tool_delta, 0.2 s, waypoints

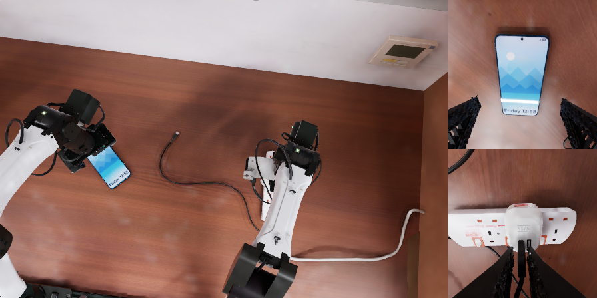R 151 881 150, 1 100 2, 12 -2 99, 14. L -359 888 221, 0 100 -2, 77 1 64, 86. Camera 963, 0 97 25, 100 0 0

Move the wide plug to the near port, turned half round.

R500500500500501500516 L500500500500500500501
